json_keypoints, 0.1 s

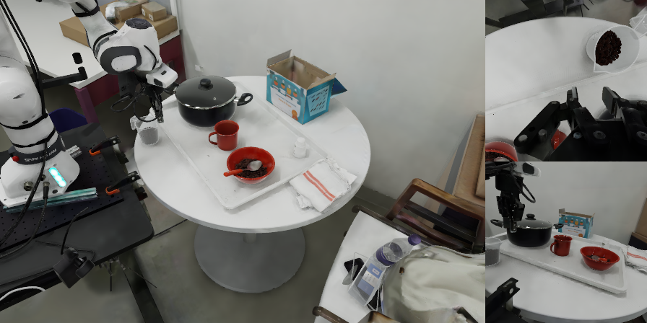R 371 71 141, 3 9 -100, 25 96 9, 38. Camera 105 -928 855, 38 62 -69, 85 -52 0
{"arm": {"points": [367.4, 60.2, 260.4, 364.0, 43.1, 138.2, 378.7, 98.7, 143.7]}}

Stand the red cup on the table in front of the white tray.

{"arm": {"points": [410.2, 29.8, 252.8, 405.7, 9.7, 131.0, 418.7, 66.6, 135.2]}}
